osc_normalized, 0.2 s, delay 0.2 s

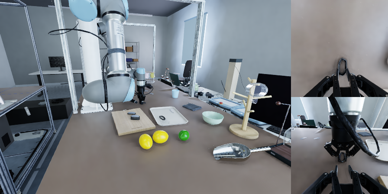R 328 -74 36, 81 13 -57, 16 -99 0, 42. L 388 -65 14, 0 0 -100, 16 -99 0, 31. Camera 49 -1247 464, 29 91 -31, 95 -31 0

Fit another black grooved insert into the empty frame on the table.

[0.000, 0.000, 0.000, 0.000, 0.000, 0.000, 0.05, 0.000, 0.015, 0.061, 0.000, 0.000, 0.000, -0.04]
